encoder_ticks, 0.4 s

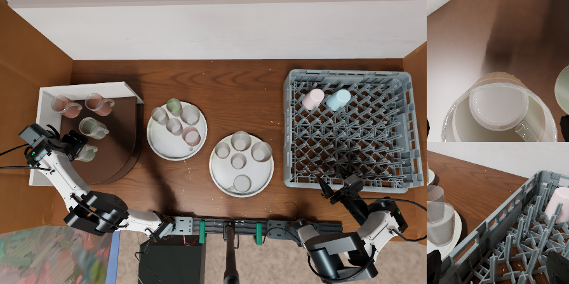R joints -64 82 47 -79 -73 -114, 215 -334 207, 83 50 -25, 52 -85 0, 72. L joints 49 110 100 -60 -3 -11, 279 598 186, 18 30 -94, 87 -49 1, 90. Camera 146 7 1042, 20 7 -98, 3 -100 -6
1321,2978,2585,1148,1213,754,72,2610,3297,3183,1364,2019,1924,90

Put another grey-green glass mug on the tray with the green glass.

1321,2978,2585,1148,1213,754,73,2610,3299,3154,1379,2021,1929,91
